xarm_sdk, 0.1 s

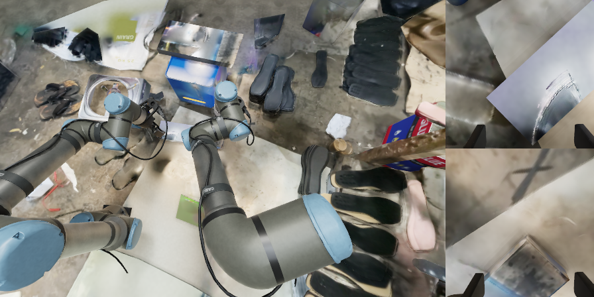R 495 -179 103, -6 7 -100, -77 -64 0, 87. L 471 135 102, 10 -10 -99, -72 -69 0, 87. Camera 190 -261 980, 22 8 -97, 11 -99 -5
right.set_servo_cartesian([494.7, -179.2, 103.2, 179.9, 5.0, -49.9])
right.set_gripper_position(846)
left.set_servo_cartesian([470.6, 134.8, 101.7, -179.9, -7.9, -46.0])
left.set_gripper_position(844)

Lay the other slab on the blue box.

right.set_servo_cartesian([492.4, -176.4, 92.3, 179.8, 5.2, -49.9])
right.set_gripper_position(849)
left.set_servo_cartesian([465.3, 137.3, 91.6, -180.0, -7.3, -46.8])
left.set_gripper_position(845)
